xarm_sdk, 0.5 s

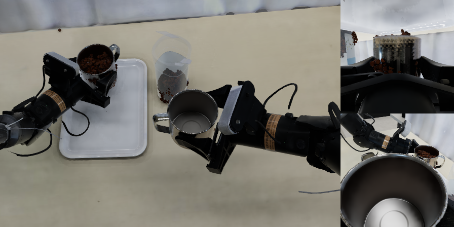R 320 -69 220, 43 82 -39, 89 -45 4, 79. L 541 115 78, 76 -58 -30, 61 79 1, 79. Camera 6 -8 836, 47 -4 -88, -9 -100 -1
right.set_servo_cartesian([319.8, -69.5, 220.4, 174.5, -67.2, 68.3])
right.set_gripper_position(673)
left.set_servo_cartesian([540.8, 115.3, 78.2, 178.5, 72.8, 141.1])
left.set_gripper_position(675)

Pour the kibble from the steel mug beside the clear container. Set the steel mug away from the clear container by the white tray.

right.set_servo_cartesian([319.0, -73.2, 221.4, 180.1, -67.2, 62.1])
right.set_gripper_position(320)
left.set_servo_cartesian([542.3, 111.4, 54.0, 178.4, 72.3, 141.3])
left.set_gripper_position(329)
